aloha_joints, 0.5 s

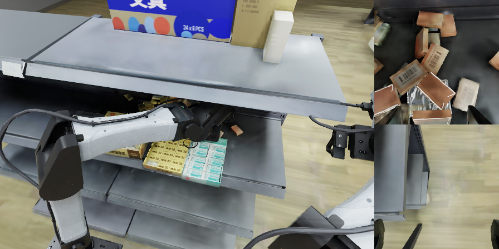R joints -41 89 111 -87 -19 -36, 277 -399 187, 51 -2 -86, -2 -100 1, 98. L joints -46 105 90 -36 -31 -33, 394 -51 62, 74 -3 -68, -3 -100 0, 56. Camera -76 -99 557, 68 16 -72, 23 -97 0
[-0.803, 1.835, 1.564, -0.631, -0.538, -0.576, 0.57, -0.718, 1.559, 1.939, -1.517, -0.331, -0.628, 1.00]

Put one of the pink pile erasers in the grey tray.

[-0.801, 1.847, 1.587, -0.692, -0.524, -0.601, 0.57, -0.718, 1.559, 1.939, -1.517, -0.331, -0.628, 1.00]
